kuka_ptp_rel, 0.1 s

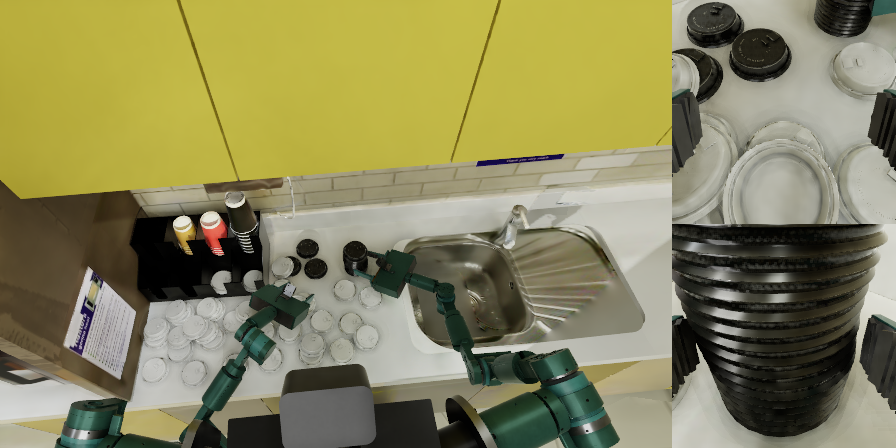R joints -78 87 106 -56 87 54 -105, 586 -144 51, 55 79 -26, 82 -57 0, 78. L joints 68 106 -64 -89 11 66 -9, 470 80 111, 63 -44 -65, -57 -82 0, 80. Camera -96 -13 1300, 57 -3 -82, -9 -100 -2

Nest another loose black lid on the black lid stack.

R: GRIP(74.3)
L: PTP_REL {A1 -1.75, A2 0.03, A3 -0.15, A4 3.10, A5 -0.51, A6 -1.45, A7 -0.51}
